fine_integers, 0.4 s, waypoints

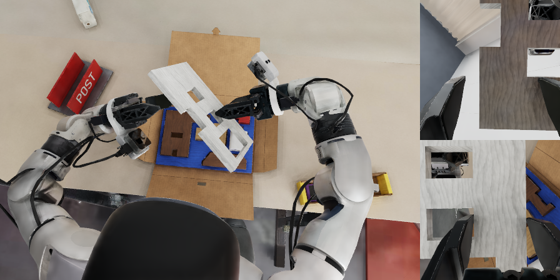R 319 -8 124, -19 87 -45, 64 -24 -73, 50. L 282 102 189, 17 -88 45, 65 -24 -72, 66. Camera 83 -21 684, 29 6 -96, 19 -98 0
31919,-843,12441,-18765,-8174,-2466,4997,28243,10159,18855,2939,13297,-20298,6618

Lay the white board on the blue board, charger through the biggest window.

31941,-851,12435,-18757,-8172,-2460,3334,27787,11112,21955,2928,13576,-20405,6680
